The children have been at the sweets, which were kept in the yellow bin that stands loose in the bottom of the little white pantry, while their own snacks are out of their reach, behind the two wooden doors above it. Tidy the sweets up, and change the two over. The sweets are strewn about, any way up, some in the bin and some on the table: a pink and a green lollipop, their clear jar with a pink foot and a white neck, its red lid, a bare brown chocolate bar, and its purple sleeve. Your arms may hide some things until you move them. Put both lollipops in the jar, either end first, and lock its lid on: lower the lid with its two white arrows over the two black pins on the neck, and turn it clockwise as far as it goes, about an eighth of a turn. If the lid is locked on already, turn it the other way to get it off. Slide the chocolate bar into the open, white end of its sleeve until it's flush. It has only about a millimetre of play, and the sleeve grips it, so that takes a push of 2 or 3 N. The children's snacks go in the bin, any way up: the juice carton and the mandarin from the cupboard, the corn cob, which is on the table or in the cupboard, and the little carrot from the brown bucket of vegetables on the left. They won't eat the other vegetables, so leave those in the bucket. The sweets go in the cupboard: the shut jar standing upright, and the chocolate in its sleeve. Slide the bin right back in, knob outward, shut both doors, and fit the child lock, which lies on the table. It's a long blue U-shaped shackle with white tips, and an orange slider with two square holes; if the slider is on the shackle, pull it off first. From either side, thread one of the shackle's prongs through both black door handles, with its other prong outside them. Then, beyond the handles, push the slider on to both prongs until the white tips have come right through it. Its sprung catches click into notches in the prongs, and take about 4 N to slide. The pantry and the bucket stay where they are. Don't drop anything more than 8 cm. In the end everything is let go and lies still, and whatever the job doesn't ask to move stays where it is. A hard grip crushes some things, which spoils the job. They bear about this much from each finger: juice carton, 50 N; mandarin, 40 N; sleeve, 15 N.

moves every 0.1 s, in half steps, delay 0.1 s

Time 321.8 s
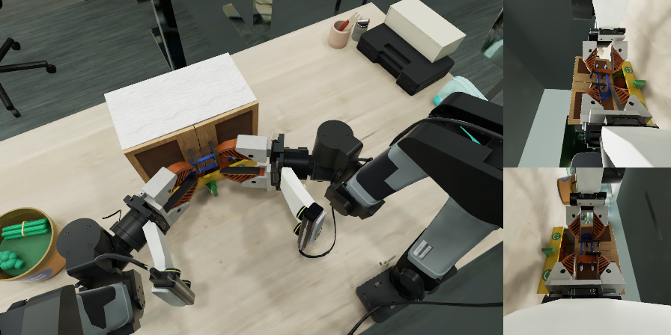C562 R486626321401507511494401508054 L473626313556504583504600492036

R497512516500506500490 L493512511499496498490
R496514518497508499490 L492516514
R495516517497508497490 L494518513496496499490
R497518516497508497490 L494518513496496499490
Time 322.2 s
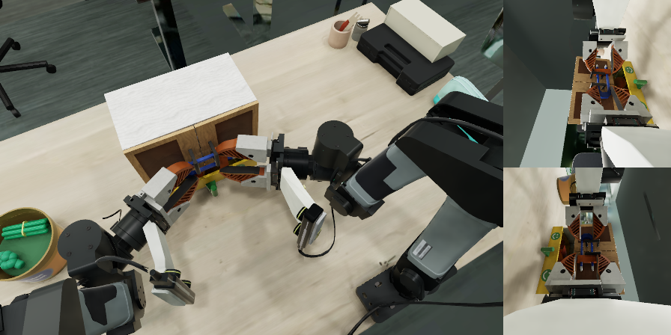C562 R486625321401506511495400507054 L473626313556503583504600493036

R497518516497506497490 L494518513496496499490
R497518516497506497490 L494518513496496499490
R497518516497506497490 L494518513496496499490
R497516514497506497490 L494516513496496499490
R497514514497506497490 L494514513496496499490
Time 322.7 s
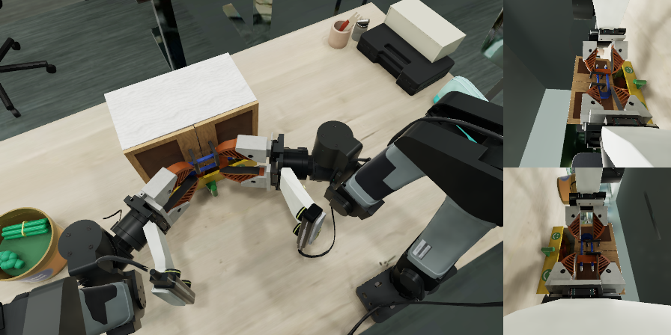C562 R486626321401507511494400508054 L473627313556504583505600493036

R497510514497506499490 L493510511
R498508513 L493506511
R498506511 L495504508
R500502511 L495500508
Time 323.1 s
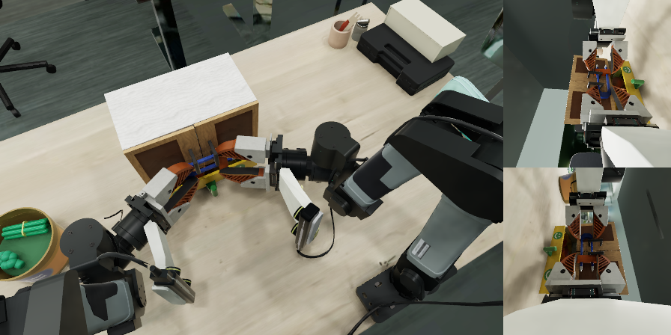C562 R486628322401508512493401509054 L473629314556505583505599491036

R499500509 L496498506
R500498506 L496498506
R502498506 L497498503
R502500506 L497498503
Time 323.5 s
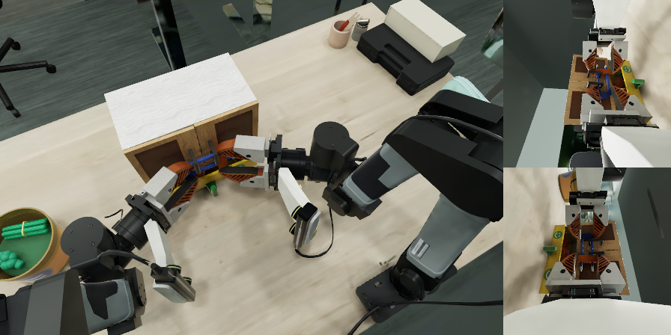C562 R485628322401508513493401509054 L473629314556505583505599491036

R501498504 L496498501
R501498504 L496498501
R501498504 L496498501
R501498504 L496498501
R501498504 L496498501
R501500504 L496498501
R501498504 L496500501
L496500501
L496500501
R501500504500502500522 L496500501500498500526
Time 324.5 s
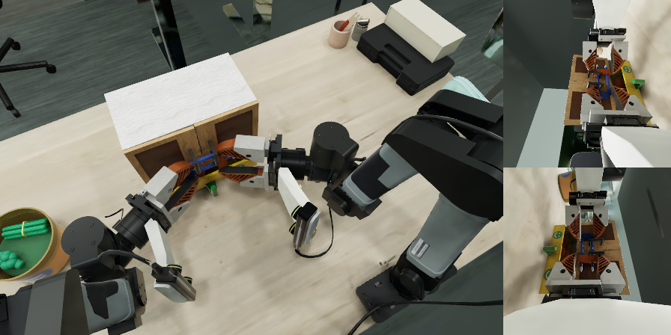C562 R485628322401508513494401509054 L473629314556505583505599491036

R501500504500502500522 L496500501500498500526
R504502499500500500515 L491500503500494500516
R505508490 L481500507500490500500
R505508490 L479500508500490500500
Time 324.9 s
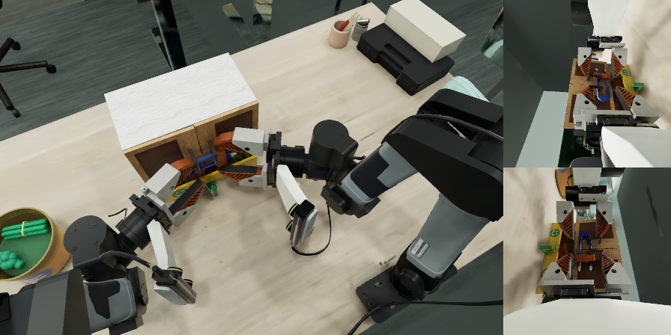C562 R485627324401507515495400508074 L475629314559505581505599491060

R505508490 L481500507500490500500
R509508488 L484500504500492500500
R510508488497496497500 L485500499
R520506486497494497500 L483496487500496500500
R528500488499494498500 L480494480
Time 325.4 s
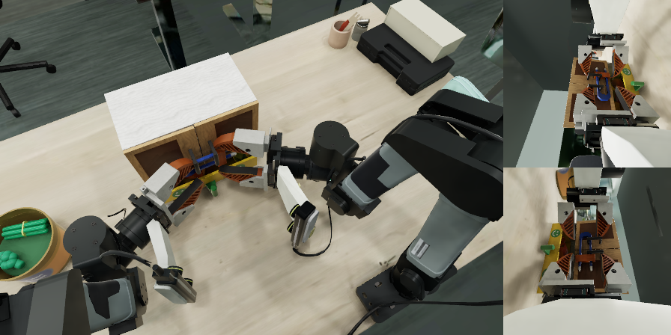C562 R486628323401507514494401509074 L474629314557505582505599491060

R540492481 L482492462
R545486471 L489490447503502501500
R547488459 L500492436
R545492454503496501500 L508494433
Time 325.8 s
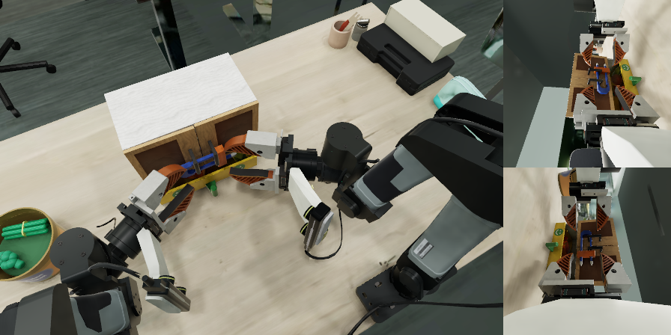C562 R492627321401508514494401510074 L470628308554505584506599491060

R536496459 L512492445503504501500
R527494469 L510494458
R517494483 L507494474
R510492488 L504496482
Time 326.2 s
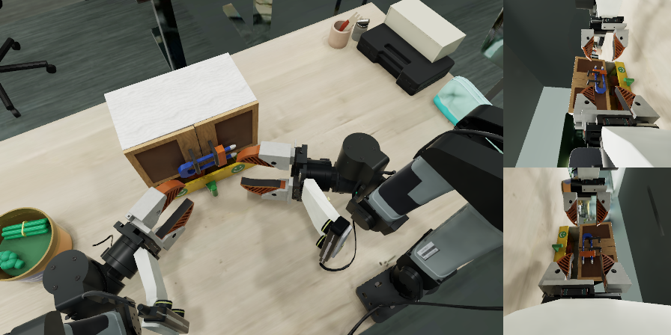C562 R497627316401508514494401510074 L471628302555505584506599490060

R505494492 L503496486
R505494492 L504496488
R505494492 L506496487
R505494492 L504496488
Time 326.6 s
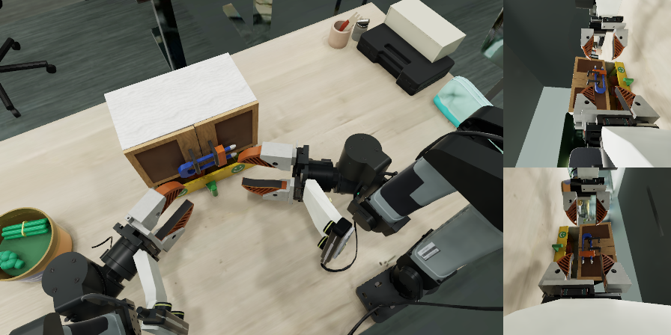C562 R497627316401508514494401510074 L471628302555505584506599491060

R504494494 L503496490
R502498495 L502496495
R501500497 L503498497
hold
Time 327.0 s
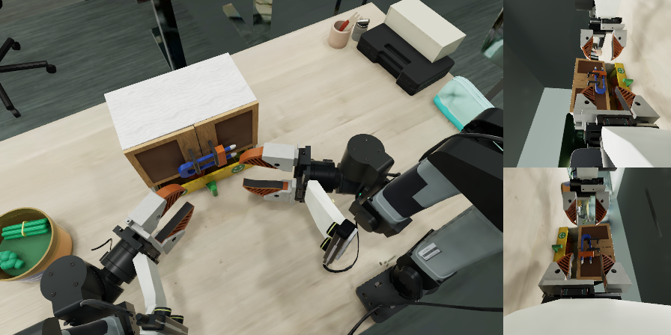C562 R498626315401507513494401509074 L471627301556504583505600492060

hold
hold
hold
R504512501483502494500 L493510498484494491500
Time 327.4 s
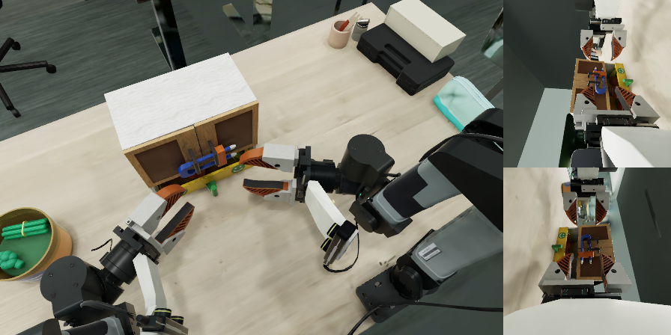C562 R498626315401507513494401509074 L471627301556504583505600492060

R511524500467502486500 L485518495469488479500
R526510507450510486500 L471510489458476466500
R536490512439516490500 L457500486450464456500
R548462521433530497500 L446484481447452449500
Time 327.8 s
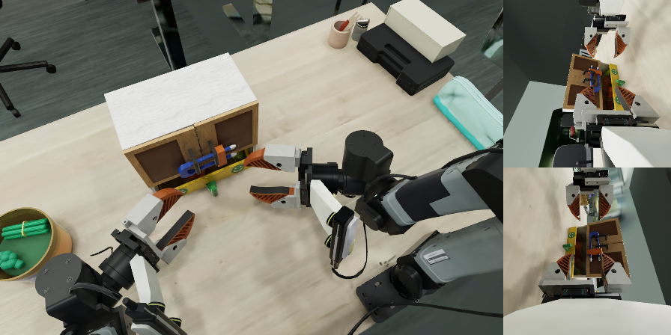C562 R502631316403522514484407533074 L469629298551516585521593470060

R555448527428540501500 L439470480449444448500
R563434539428558507500 L432460478454436449500
R567424550431570508500 L427448480456432450500
R577422553429584509500 L419430476461422450500
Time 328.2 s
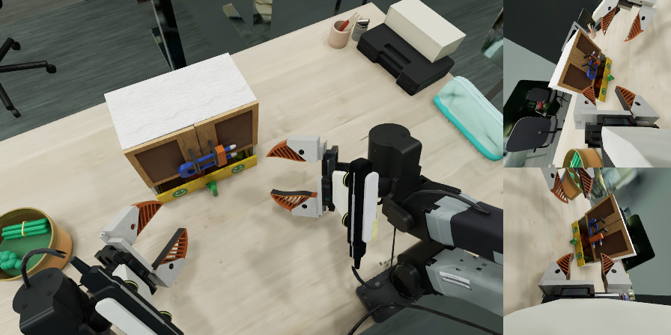C562 R514627317410535526493430571074 L463627291533533588556569454060

R584420556426592508500 L416420469460416449500
R596410552426600508500 L415414452461404446500
R603404548426606508500 L410408441460396444500
R606396540431608508500 L408398429464386443500
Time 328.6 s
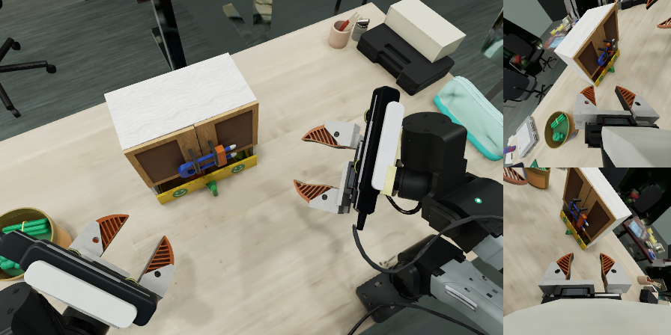C562 R531617319432557545534470589074 L454615280505555583591531474060

R608388533434610507500 L407392421466380442500
R596386535444602510500 L412388428475384449500
R585392539452594509500 L416386439482392457500
R556408543472570510500 L429406468493420470500
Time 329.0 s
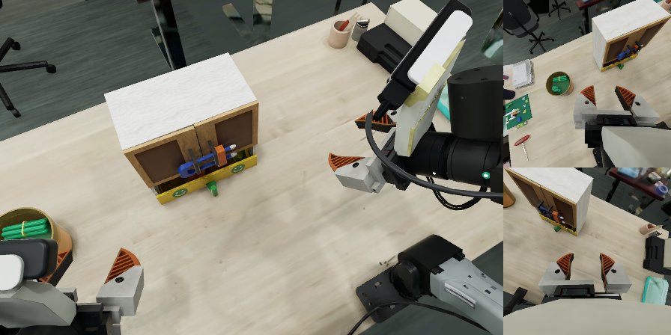C562 R545603320454573551569494572074 L445600269483570570598507516060

R530418547491546512500 L440420492503446486500
R514448533499526509500 L461450499502468495500
R509472520499516504500 L476470498502482499500
R506486511499510503500 L484484497500488500500
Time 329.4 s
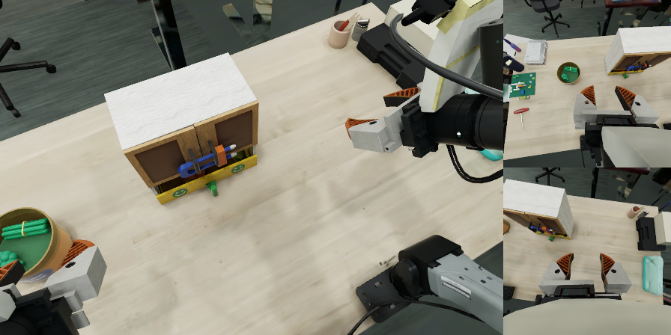C562 R548594324459573555580501559074 L439592269475570567594500535060

R503486509500508500500 L486486497498492501500
R503486509500506500500 L487488498498492501500
R503486509502506499500 L489486498499492503500
R501488508 L489488500499494503500
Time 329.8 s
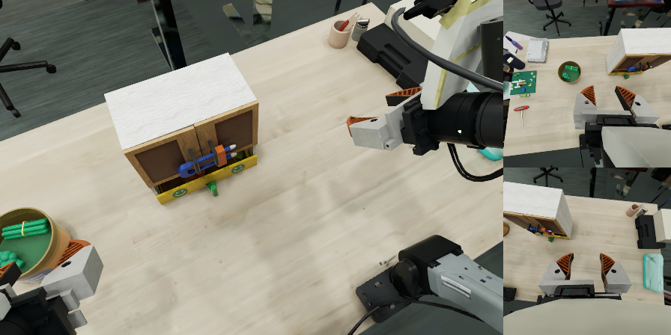C562 R548594325460573556582501557074 L438591268473570566593500538060

R500492506 L493492498
R499494504 L497496499
hold
hold
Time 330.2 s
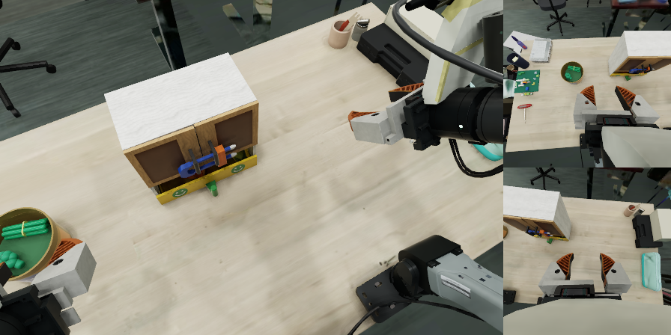C562 R549593326462573557583501555074 L437590268471570565592501540060

hold
hold
hold
hold
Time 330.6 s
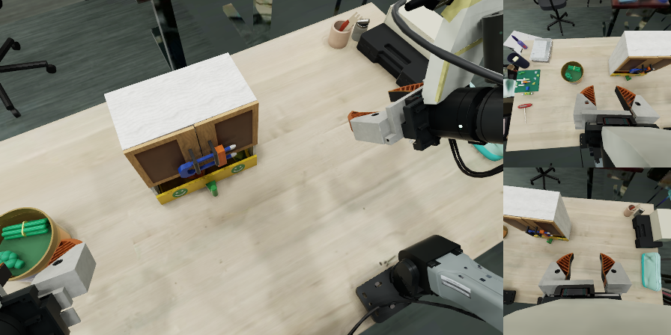C562 R549593325462573557583500556074 L437590268471570565592501540060

hold
hold
hold
hold
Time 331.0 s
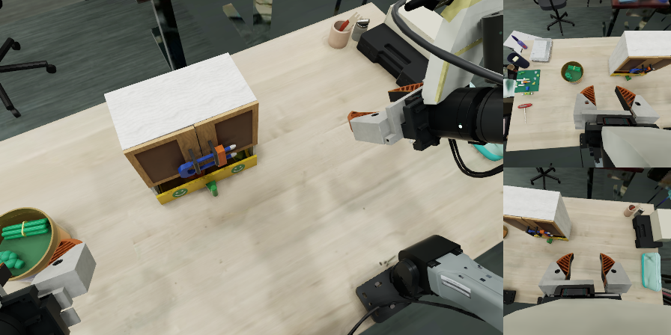C562 R549593325461573557583500556074 L437590268471571565592501540060

hold
hold
hold
hold
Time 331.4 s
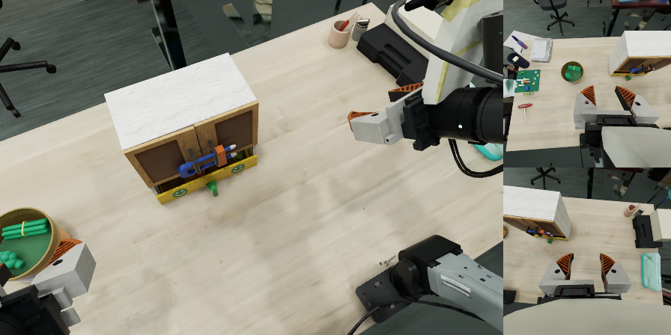C562 R549593325461573557583500556074 L437590268471571565592501540060

hold
hold
hold
hold
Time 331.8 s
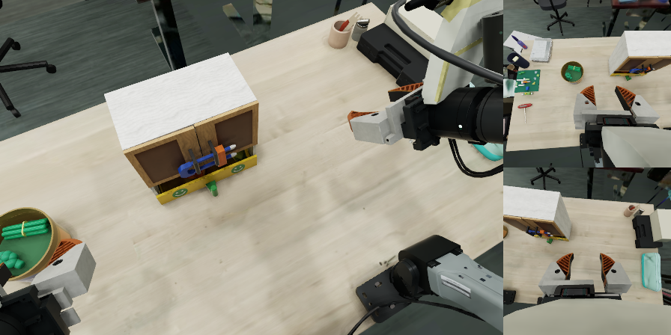C562 R549593326461573557583500556074 L437590268471571565592501540060

done
